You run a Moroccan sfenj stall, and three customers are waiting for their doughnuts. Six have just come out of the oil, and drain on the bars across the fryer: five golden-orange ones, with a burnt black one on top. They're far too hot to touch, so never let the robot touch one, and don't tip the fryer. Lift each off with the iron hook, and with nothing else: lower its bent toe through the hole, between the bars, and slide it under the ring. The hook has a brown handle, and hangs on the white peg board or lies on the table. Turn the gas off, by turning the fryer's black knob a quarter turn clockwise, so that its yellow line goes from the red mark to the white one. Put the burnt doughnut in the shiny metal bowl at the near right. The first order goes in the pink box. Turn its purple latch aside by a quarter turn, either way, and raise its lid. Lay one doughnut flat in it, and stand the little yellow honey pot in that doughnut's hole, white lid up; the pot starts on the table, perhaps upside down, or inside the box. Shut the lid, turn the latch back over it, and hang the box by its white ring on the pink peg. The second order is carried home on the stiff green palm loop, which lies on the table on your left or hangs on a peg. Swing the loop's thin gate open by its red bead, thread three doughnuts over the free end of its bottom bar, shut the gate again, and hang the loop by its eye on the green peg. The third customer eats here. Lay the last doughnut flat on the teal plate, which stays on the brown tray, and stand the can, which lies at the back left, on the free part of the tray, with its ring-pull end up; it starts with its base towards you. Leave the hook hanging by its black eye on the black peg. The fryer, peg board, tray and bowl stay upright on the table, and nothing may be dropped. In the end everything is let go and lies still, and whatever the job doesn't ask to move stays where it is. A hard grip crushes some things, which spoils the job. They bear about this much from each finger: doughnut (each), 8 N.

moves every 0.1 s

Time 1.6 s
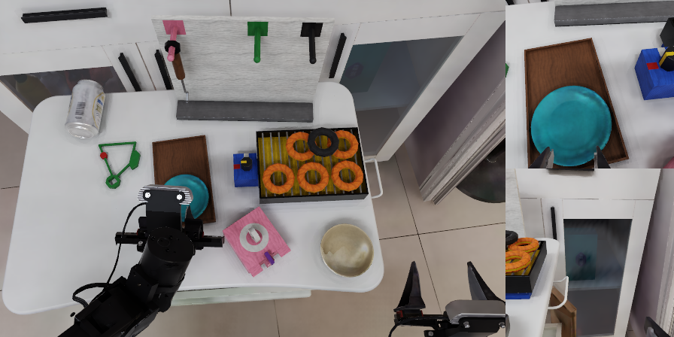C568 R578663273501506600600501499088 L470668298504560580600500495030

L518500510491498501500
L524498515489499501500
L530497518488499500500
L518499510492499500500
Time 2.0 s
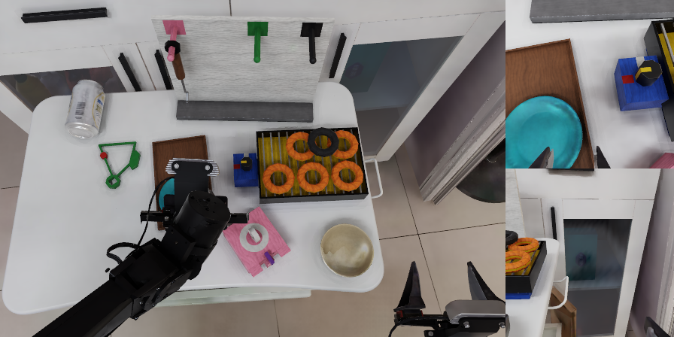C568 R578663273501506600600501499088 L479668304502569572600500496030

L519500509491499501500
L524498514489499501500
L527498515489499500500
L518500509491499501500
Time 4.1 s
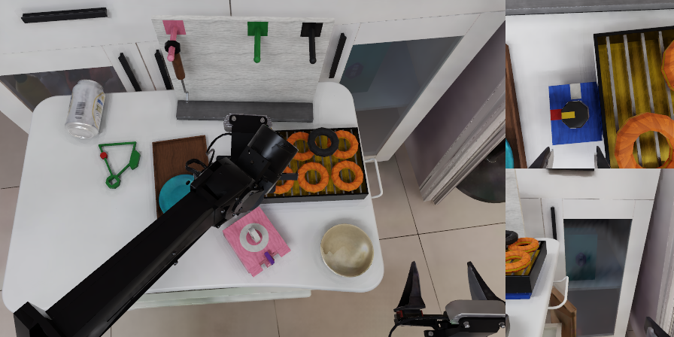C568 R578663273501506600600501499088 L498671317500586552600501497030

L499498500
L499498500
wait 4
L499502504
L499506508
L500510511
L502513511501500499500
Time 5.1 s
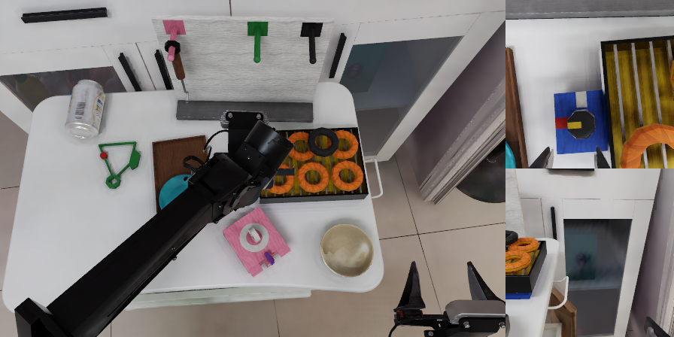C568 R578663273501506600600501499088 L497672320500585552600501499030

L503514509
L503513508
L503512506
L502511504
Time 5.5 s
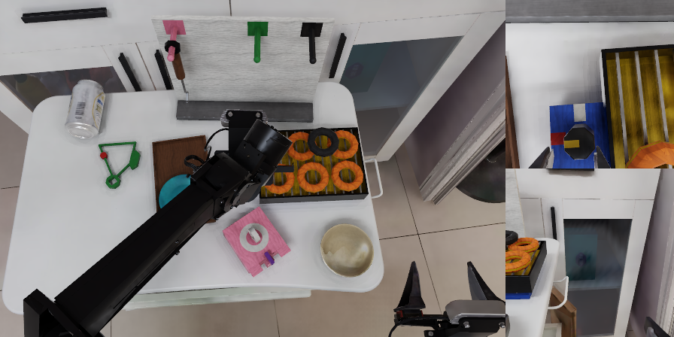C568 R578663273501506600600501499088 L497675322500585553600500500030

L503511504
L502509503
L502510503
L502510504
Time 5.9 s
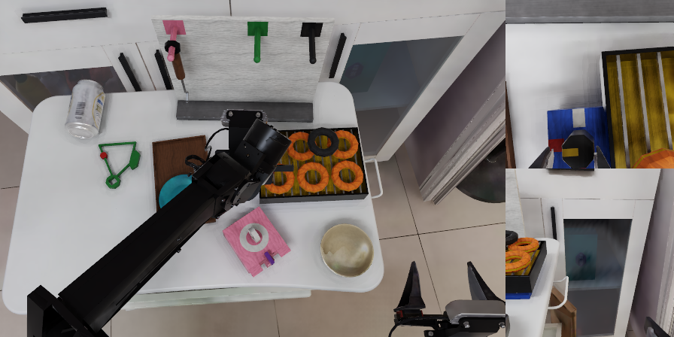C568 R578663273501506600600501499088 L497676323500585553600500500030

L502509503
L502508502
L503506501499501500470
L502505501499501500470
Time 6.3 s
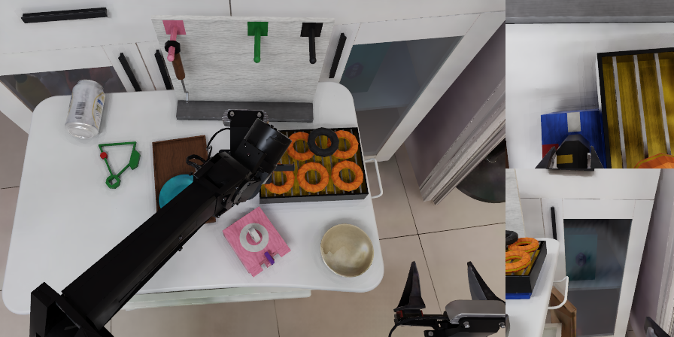C568 R578663273501506600600501499088 L498677324502585553600499499023

L499505501499501502479
L499505501499501502479
L499505501500501502479
L500505501500509501490
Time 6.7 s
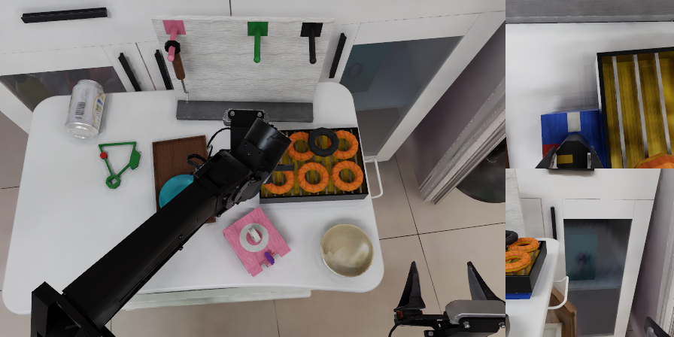C568 R578663273501506600600501499088 L498677324502585553600499497022

L500504501500517501490
L501504501500521501490
L501504501500522501490
L501504500500523501490
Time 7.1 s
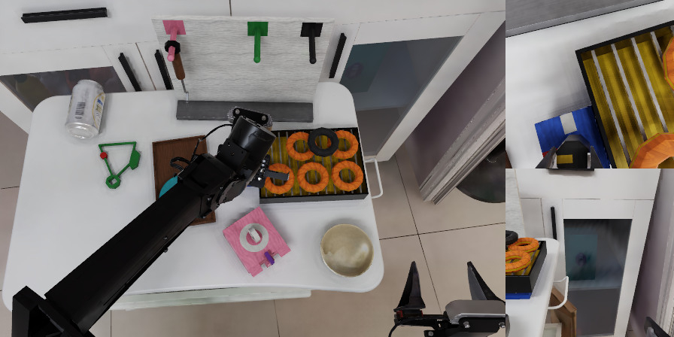C568 R578663273501506600600501499088 L499677324515585551596500473022

L501504500500523501490
L501504500500523501490
L502504500500523501490
L502504500500523501490
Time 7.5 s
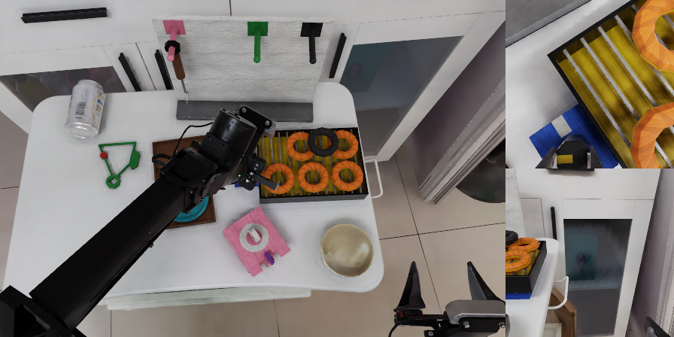C568 R578663273501506600600501499088 L499677323527585545586500450022

L502504499500523500490
L502504499500523500490
L502504499500523501490
L502504499500522501490
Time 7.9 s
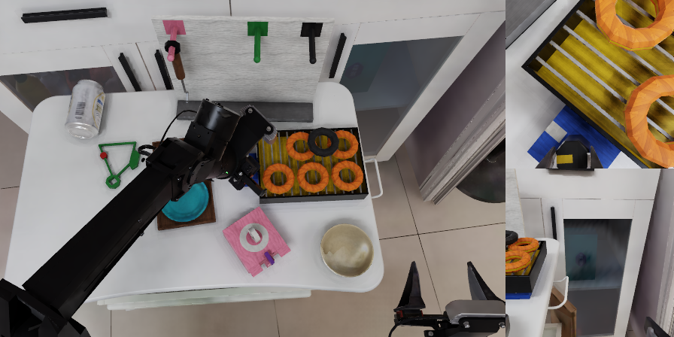C568 R578663273501506600600501499088 L499677323540585535566500425022

L502504498500522501490
L502504498500523501490
L502504498500523501490
L502504498500523500490
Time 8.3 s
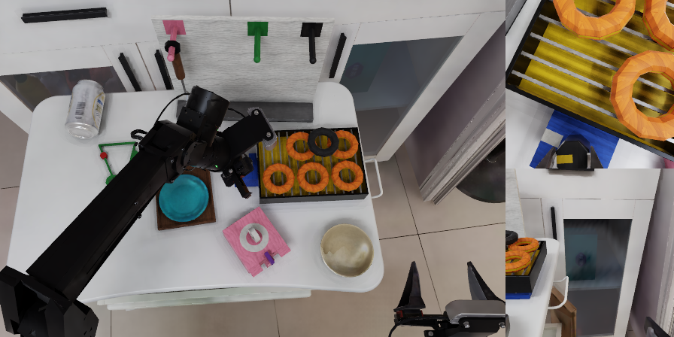C568 R578663273501506600600501499088 L499677323548585522542500409022

L502504498500523500490
L502504498500523501490
L501504498501522501490
L501504498501521501490
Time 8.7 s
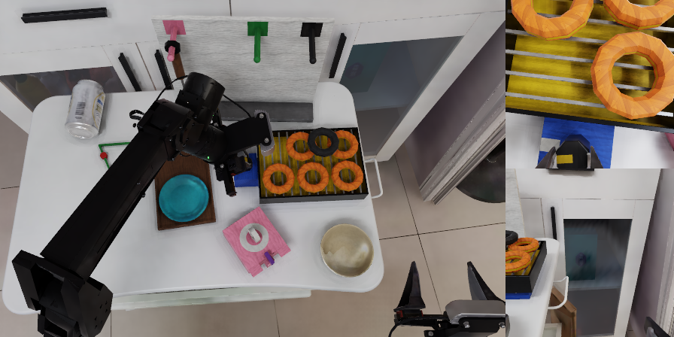C568 R578663273501506600600501499088 L499677323552585510519500402022

L501504498501520501490
L501504498500514501490
L501504498500508501490
L501504499500504501514
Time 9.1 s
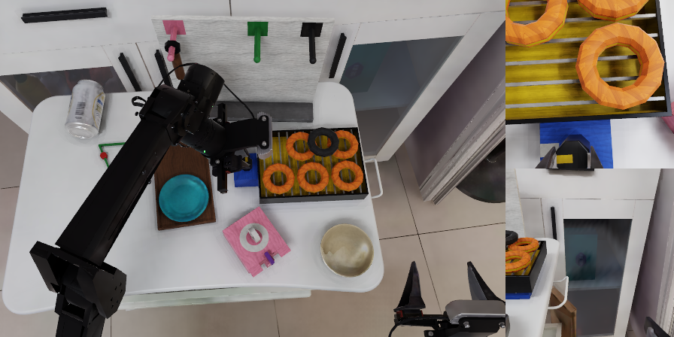C568 R578663273501506600600501499088 L499677323553585500501500400023

L500504499500502501510
L500504499500501500507
L503498497
L504494498
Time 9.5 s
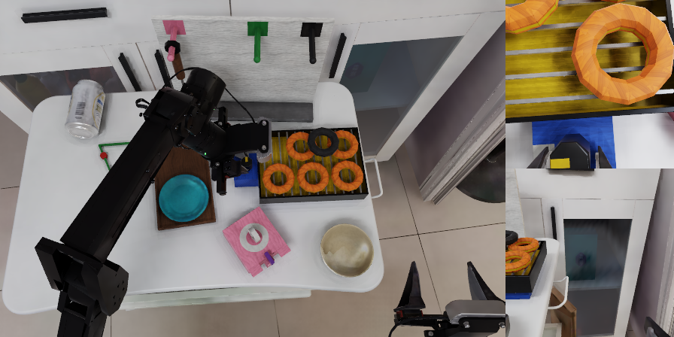C568 R578663273501506600600501499088 L499681323551586499500499400032

L503492499
L502494499
L501497499
hold
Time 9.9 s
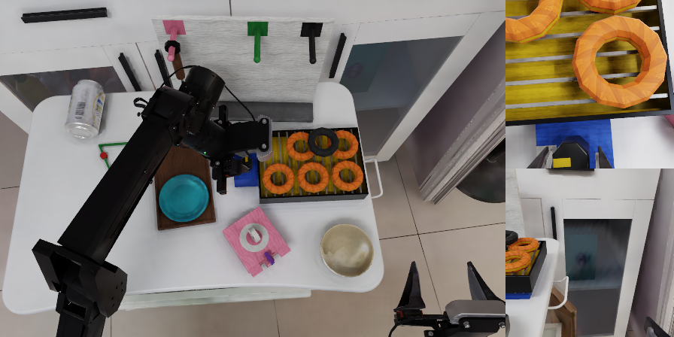C568 R578663273501506600600501499088 L499679323552585500500500400032

hold
hold
hold
R488501501493498498460 L498494500500500498500
R476502502486495496460 L496488500500500496500
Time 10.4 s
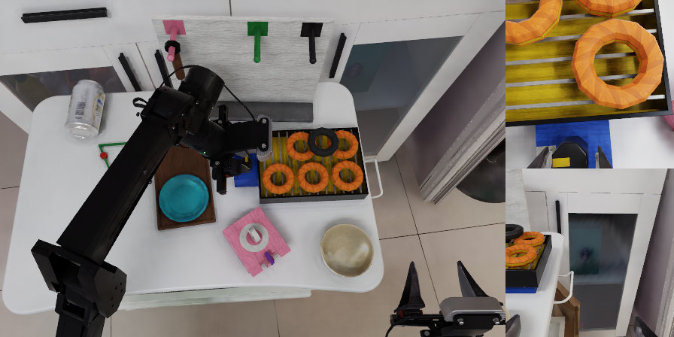C568 R574664273497512599600499503065 L499678323554584500500500400032

R473501503483495494460 L493484499500501495500
R475502503482496494472 L491485499499501495500
R475503502482497495484 L484492500498493499500
R474503502482497495495 L477498501496485502500
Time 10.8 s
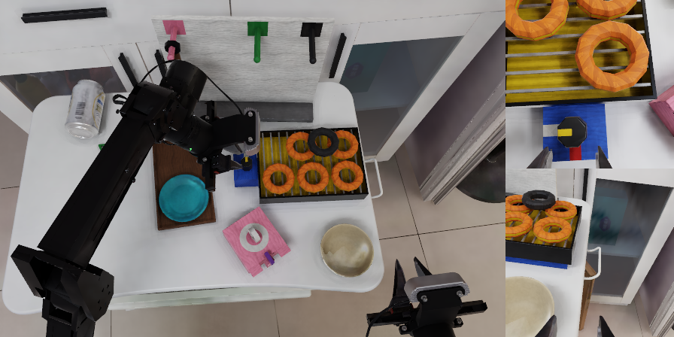C568 R564664274492533594599493511028 L496673322558582500501499400032

R474504502482496495500 L473500505496480504500
R474504501482496495500 L471502508496478505500
R473504501481496494500 L471504507496478506500
R474503501481496494500 L471503506496478506500
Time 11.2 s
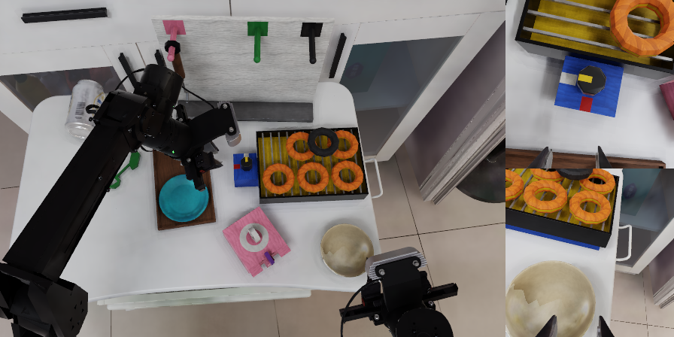C568 R551666275489558581597489522027 L484673323551585510530493405032

R474503500481495494500 L471503506496478506500
R473505499481494495500 L470503507496477506500
R472505498481494495500 L470503507496477506500
R472504498481495494500 L470504506496478506500
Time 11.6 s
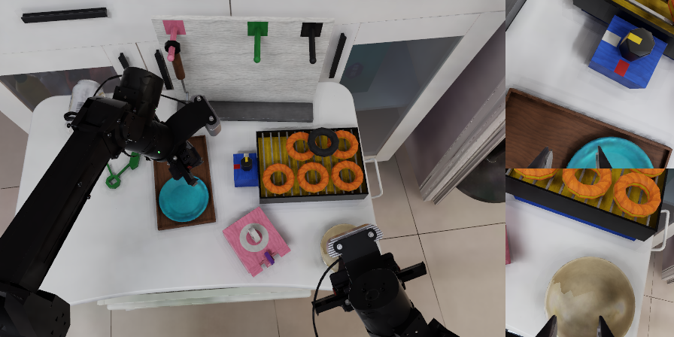C568 R540666276488576564594488532027 L474674324542589518554491417032

R473504498480495494500 L470504506496478506500
R474504497480494494500 L469503505496478506500
R474504496480494494500 L469503505496477506500
R474504496480494494500 L469503505495477506500
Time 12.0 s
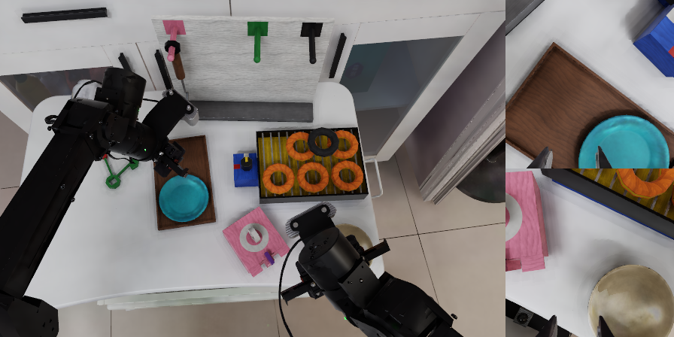C568 R528667277489590542590491542027 L463674326531592523575491434032

R474504496480494494500 L469504505495477506500
R475503495480494493500 L468503503495478506500
R475503494480493493500 L468503503495478507500
R476503494480493493500 L468503503495477507500
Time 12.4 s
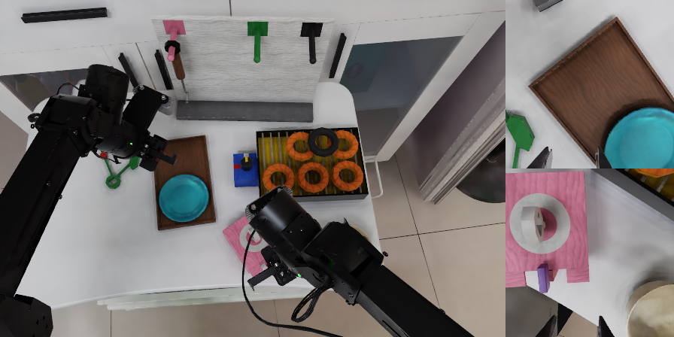C568 R516668278494598519586496550027 L453674327519595525590493457032

R481508493482494493500 L470504503495479506500
R487512492485495494500 L474507502495482505500
R491511493488495495500 L478507501495485505500
R496505495492497497500 L486506501497490504500
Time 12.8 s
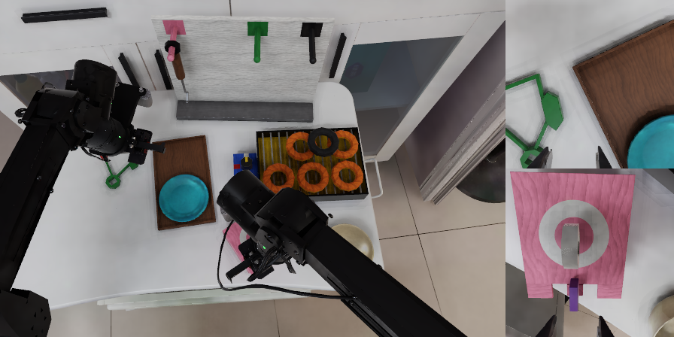C568 R510672277498600503583500555027 L445674327510597523597496476032

R500501495496498498500 L489508501497492504500
R503499495 L489510502497493504500
R503499496 L488511502497493504500
R503499496 L488510502498494503500
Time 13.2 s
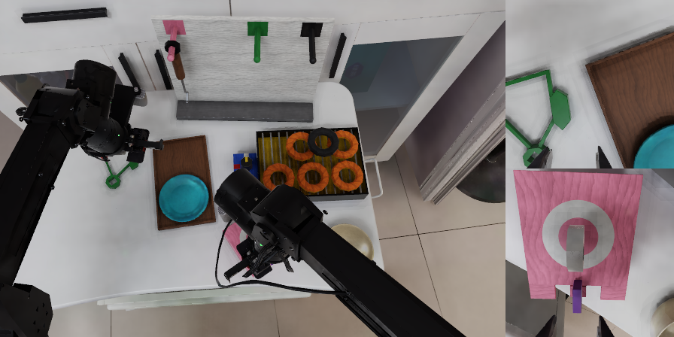C568 R510672277499600501583500556027 L443676328507597522599497483032

R503499496 L489509502498494503500
R502499496 L490510502498494503500
R501499498 L490511502498494504500
L492508502499496503500
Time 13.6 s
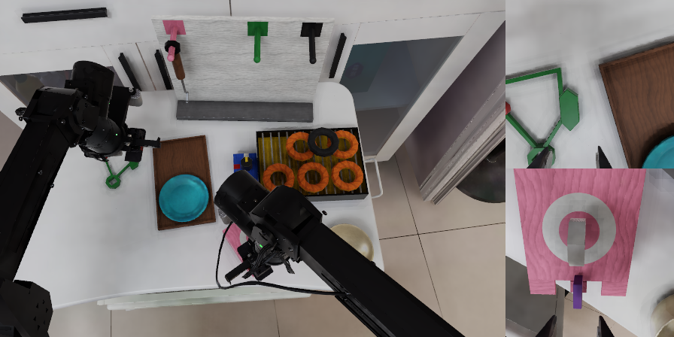C568 R510672276500600500582500557027 L440678328505598521599497489032

L494506502499497503500
L495505501499498503500
L496505501499499503500
L496505501
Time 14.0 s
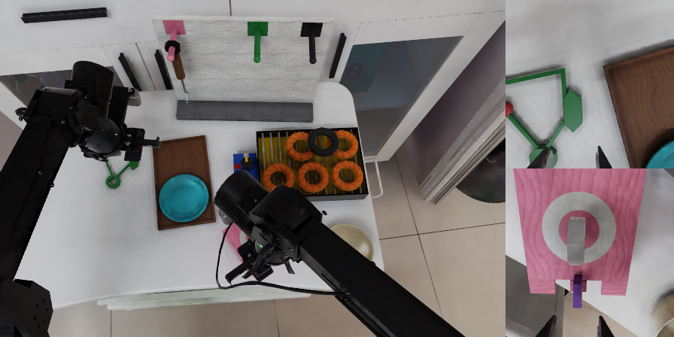C568 R510672276500600500582500557027 L440678328504598521599498490032

L496505501
L497503501
L498501500
hold
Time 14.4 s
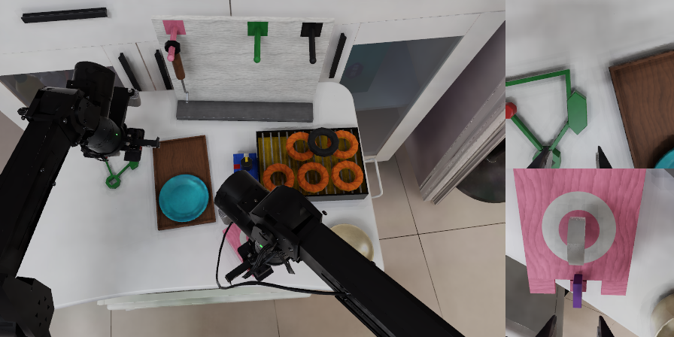C568 R510672276500600500582500557027 L439679328502598520600500490032

hold
hold
R500509500
R500519500501501501500
R499522501
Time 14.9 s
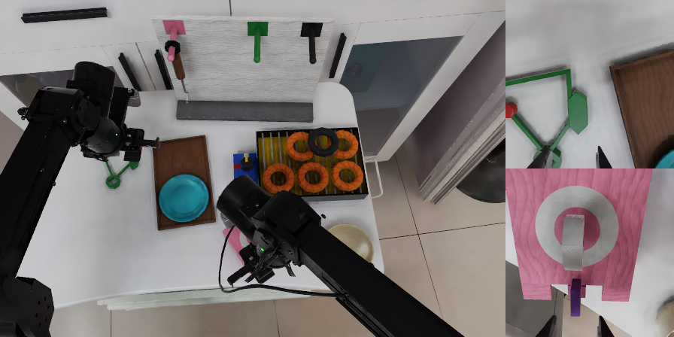C568 R511675275500600500582500557027 L439679328502598520600500490032

R497519503
R497510503
R498504502
R499501501500500501473
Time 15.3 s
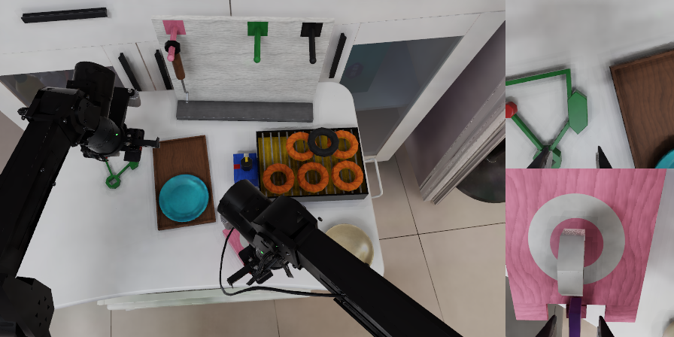C568 R510680276499600501582500557021 L439679328502598520600500490032

R500501500500500500473
R500501500500500500487
R500501501500500500495
R500501501500500500495
R500501500500500500495
R500505500499500499495
R500509500498500498495
R500509501498492498495
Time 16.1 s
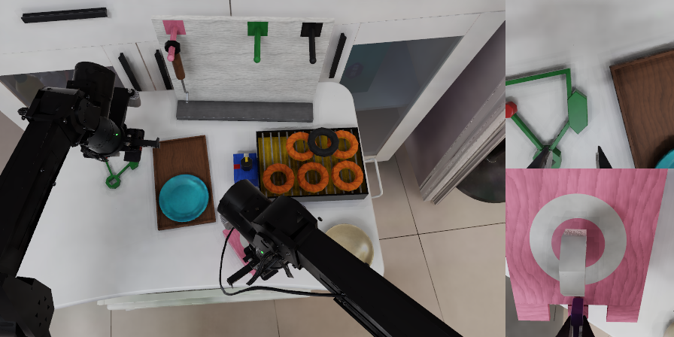C568 R510680276499600500582500558007 L439679328502598520600500490032

R500508500498484499495
R499508500498479499495
R500508501498477499495
R500508501499477499495
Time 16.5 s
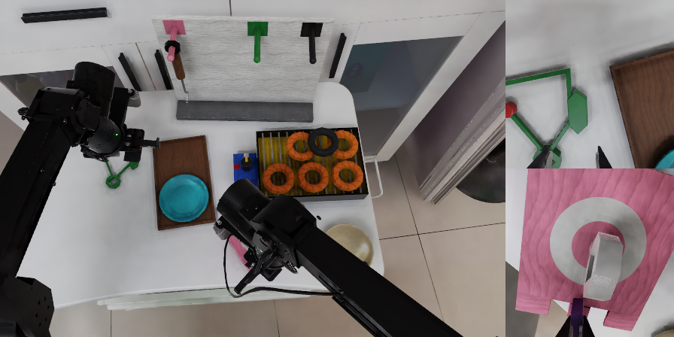C568 R510680276500600500565501576007 L439679328502598520600500490032

R500508501499477499495
R500508501499477499495
R500508501499476499495
R500508501498476498495
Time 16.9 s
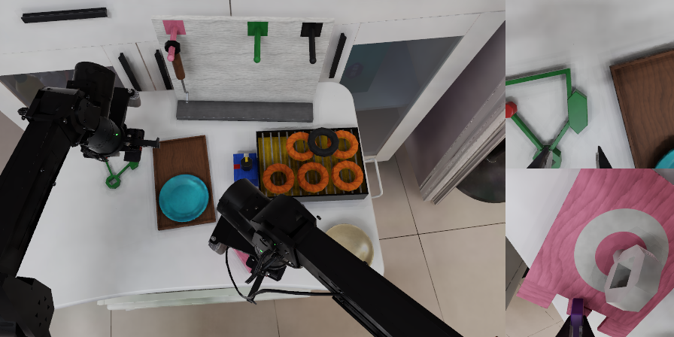C568 R511680276500600499541501591007 L439679328502598520600500490032

R500508500498477498495
R500508500499477499495
R500508500499477499495
R500508500498476499495
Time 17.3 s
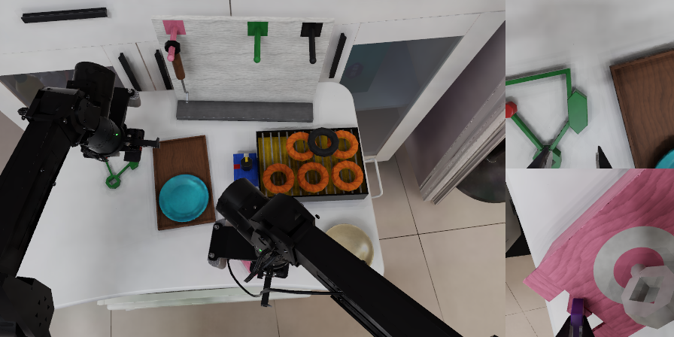C568 R511680276500600499514501599007 L439679328502598520600500490032

R500508500498476499495
R500508500498477499495
R500508500498477499495
R500508500498477499495
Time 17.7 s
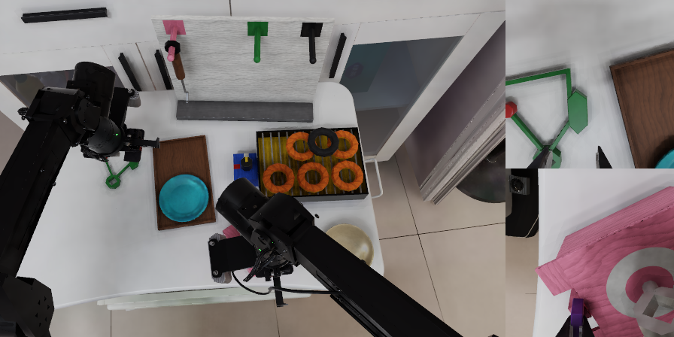C568 R511680277501600499485501599007 L439679328502598520600500490032

R500508500498477499495
R500508500498477499495
R500508500498476499495
R500508500498478499495
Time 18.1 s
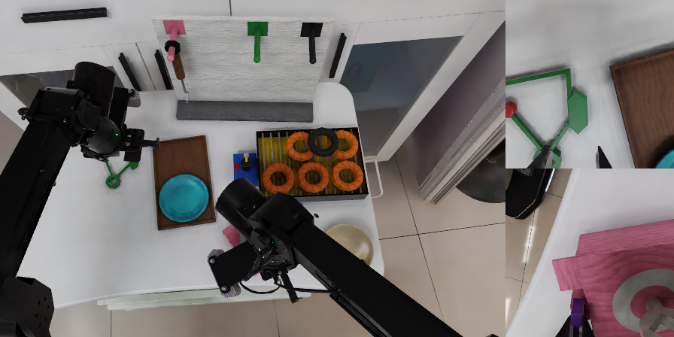C568 R510680277501600499458502591007 L439679328502598520600500490032

R500508500498479499495
R500508500498486499495
R500508500498491499495
R500508500498496499517
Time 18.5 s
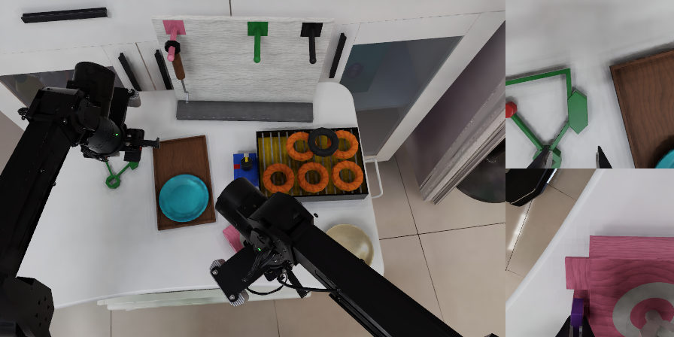C568 R510680277501600498445502583007 L439679328502598520600500490032

R500508500498498499517
R500507499498500499512
R500503499
R500503500
R500503500
R500503499
R500487499499500500505
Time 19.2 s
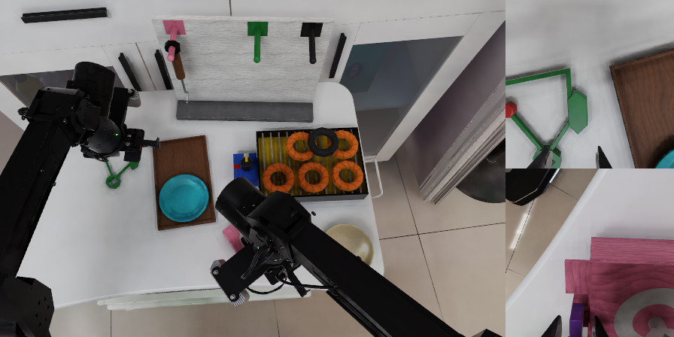C568 R510681277502600497444504583023 L439679328502598520600500490032

R500472499499500500505
R501475498
R503487496
R504495496
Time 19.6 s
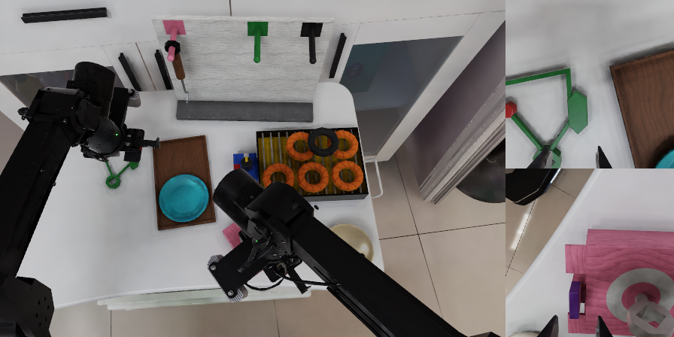C568 R510676278502600497444504583026 L439679328502598520600500490032

R502496497
R501496497
R501496498
R501496498
R500496499
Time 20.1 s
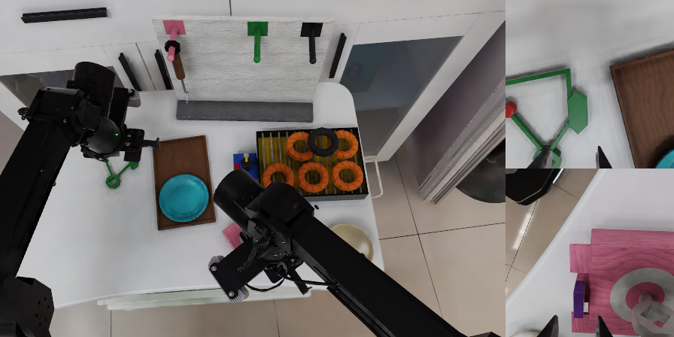C568 R511675277502600496444505583026 L439679328502598520600500490032

R500497499
R500498500
hold
hold
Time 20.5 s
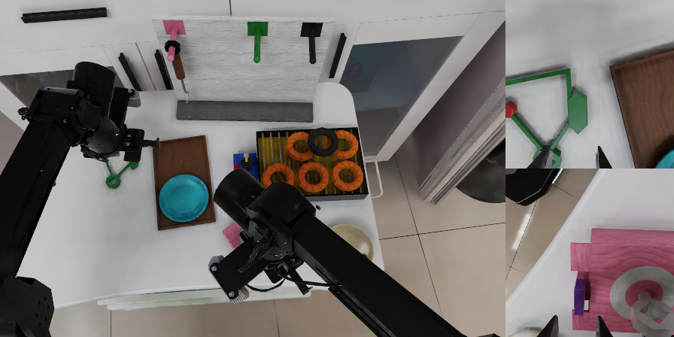C568 R511675277502600496444504583026 L439679328502598520600500490032

hold
R504501500506500504500
R507502501512500508500
R507500505517500510500
R505501508518500511500
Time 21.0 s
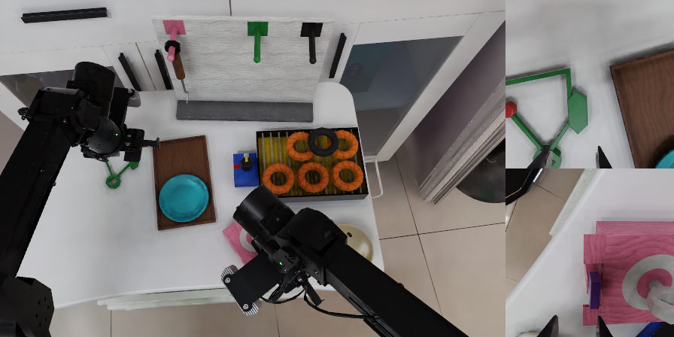C568 R514675275493599509444489582026 L439679328502598520600500490032

R505502508518499511500
R505501509518500511500
R505500510519500512500
R505500510519500512500
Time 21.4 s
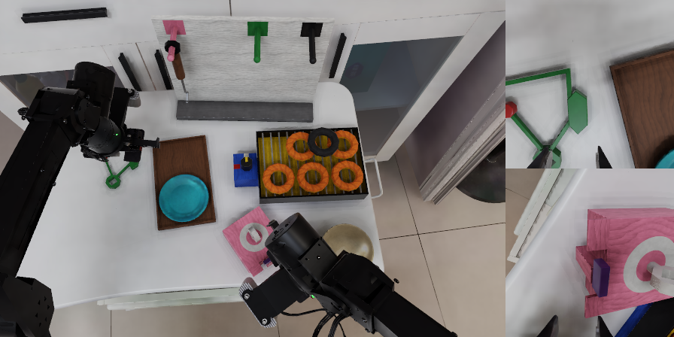C568 R517676275481595526446468578026 L439679328502598520600500490032

R504501510519500512500
R504501510519500512500
R501502511518501512500
R498503511518501512500
